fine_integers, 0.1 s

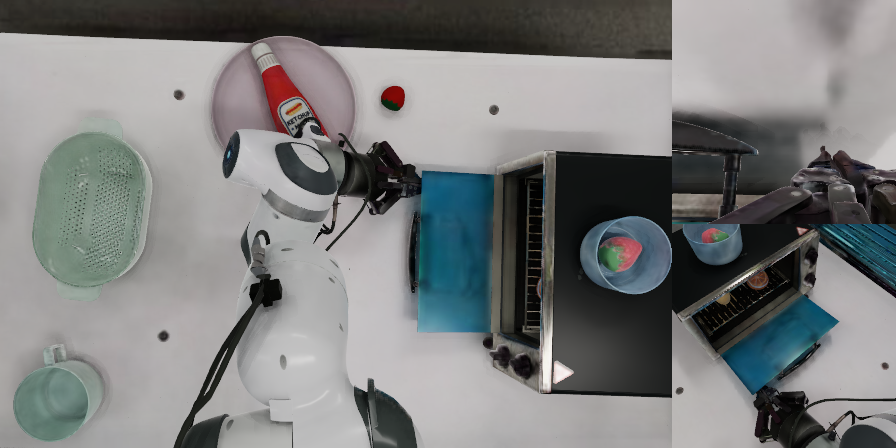R 611 -162 27, -1 -80 -60, 100 -1 0, 0. Camera 499 29 1055, 4 -3 -100, 2 -100 3
61122,-16207,2662,16823,16590,-8372,0

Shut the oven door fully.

60812,-16164,3071,16853,16593,-8399,33
